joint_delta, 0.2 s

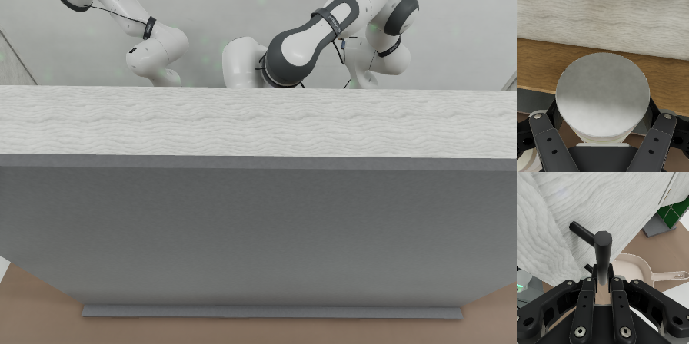R joints 49 -54 -75 -98 -3 82 -87, 375 -696 356, 26 71 -65, 94 -34 0, 16. L joints -27 21 -24 -87 66 125 -86, 666 -24 290, 78 15 -60, 19 -98 -1, 76. Camera 1055 -30 879, -60 0 -80, -1 100 1

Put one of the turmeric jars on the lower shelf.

R508499497503506500502485 L495589511617501501545459
